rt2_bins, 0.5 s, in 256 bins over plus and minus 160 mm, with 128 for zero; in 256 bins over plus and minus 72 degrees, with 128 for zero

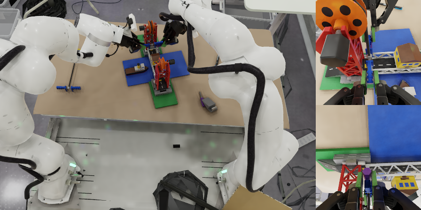R 605 -48 84, -14 48 -87, -96 -28 0, 15. L 576 57 91, 21 -74 -64, -96 -28 0, 12. Camera -224 -27 1051, 44 0 -90, 4 -100 2

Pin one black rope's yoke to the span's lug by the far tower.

0 125 136 128 128 128 128 255 128 128 128 128 128 128 247
